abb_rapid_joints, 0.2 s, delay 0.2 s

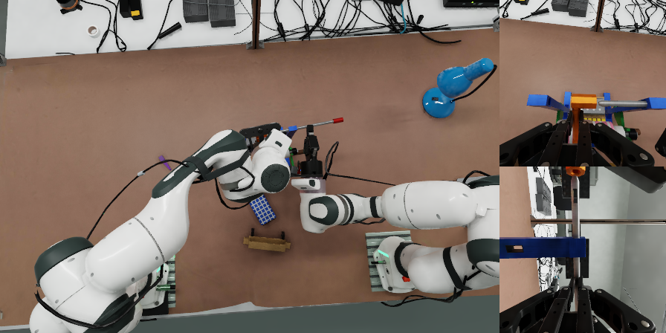R joints 3 22 57 -142 -127 83 61, 486 -156 283, 100 -4 8, -8 -1 100, 10. L joints -46 13 -8 -109 32 130 -83, 448 26 272, 46 5 -89, 12 -99 1, 14. Camera 237 72 1203, 14 -1 -99, -7 -100 0
T_ROB_R: MoveAbsJ [3.4,21.8,57.4,-141.8,-126.5,83.5,60.9], vmax, fine, tool0;
T_ROB_R: g_MoveTo 9.6;
T_ROB_L: MoveAbsJ [-46.5,12.7,-8.0,-109.1,32.4,130.1,-82.6], vmax, fine, tool0;
T_ROB_L: g_MoveTo 13.8;

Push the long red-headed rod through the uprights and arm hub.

T_ROB_R: MoveAbsJ [3.5,21.5,57.2,-142.1,-126.7,83.4,61.5], vmax, fine, tool0;
T_ROB_R: g_MoveTo 0.0;
T_ROB_L: MoveAbsJ [-46.5,12.7,-8.0,-109.1,32.4,129.8,-82.6], vmax, fine, tool0;
T_ROB_L: g_MoveTo 0.0;
